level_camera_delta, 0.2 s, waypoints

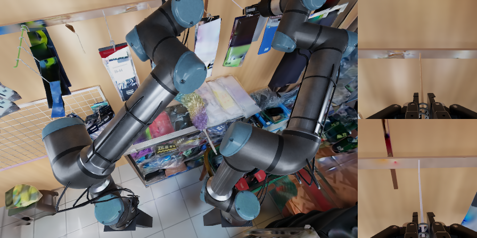R 304 398 825, -30 53 79, 93 0 36, 17. L -71 363 670, -30 53 79, 93 0 36, 16. Camera 1092, 1 84 54, 100 -1 0

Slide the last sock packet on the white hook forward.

R500500500500500500496 L500499498500500500495
